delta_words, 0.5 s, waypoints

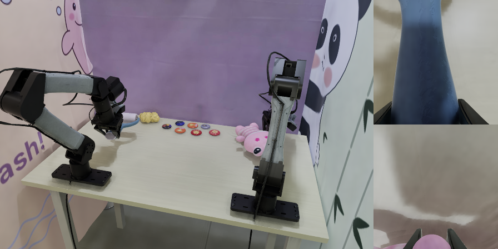R 341 623 1053, -24 97 4, 19 9 -98, 19. L -284 579 977, 6 95 30, 97 1 -23, 44. Camera 666, 0 48 88, 100 -1 0

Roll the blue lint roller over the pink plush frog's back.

R right 1 up 9 away 3 tipaway 1 tipright 1 close 6 L right 3 up 9 away 6 tipaway 2 tipright 1 close 7
